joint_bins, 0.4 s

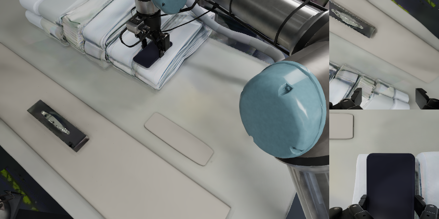R joints 124 -39 43 -93 -90 67, 598 52 153, -1 0 -100, 54 84 0, 77. L joints 72 -126 112 -104 -81 -15, 380 582 430, 49 1 -87, -1 100 1, 88. Camera 20 -53 686, 51 7 -85, 7 -100 -4

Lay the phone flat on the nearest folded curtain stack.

128 128 118 138 129 128 255 128 128 128 128 128 128 255
